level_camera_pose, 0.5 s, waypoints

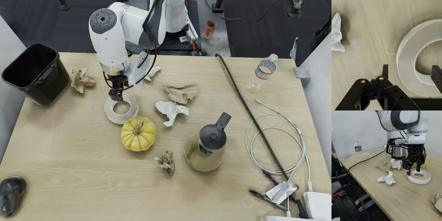R -160 712 437, -1 100 1, -26 0 -97, 65. Camera 766, 1 89 45, 100 -1 0
R460678359499600501474500403065

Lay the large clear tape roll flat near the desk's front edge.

R460688359500600501474501403024
